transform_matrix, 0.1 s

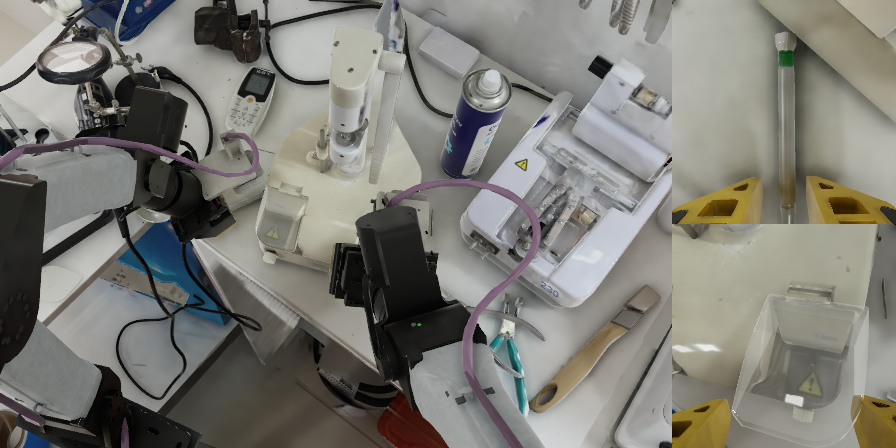R 299 12 98, 51 35 -79, 37 -92 -17, 61. L 310 243 14, 33 -25 -91, -62 -79 0, 22. Camera 46 -47 831, 35 15 -92, 41 -91 0
right matrix: 0.780 0.367 0.507 0.299 0.204 -0.915 0.347 0.012 0.591 -0.167 -0.789 0.098; gripper: 0.061
left matrix: 0.716 -0.617 0.327 0.310 -0.562 -0.787 -0.255 0.243 0.414 -0.001 -0.910 0.014; gripper: 0.022

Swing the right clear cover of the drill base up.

right matrix: 0.764 0.341 0.548 0.295 0.188 -0.930 0.316 0.011 0.617 -0.138 -0.774 0.095; gripper: 0.071
left matrix: 0.715 -0.619 0.326 0.310 -0.564 -0.786 -0.255 0.242 0.414 -0.001 -0.910 0.013; gripper: 0.011
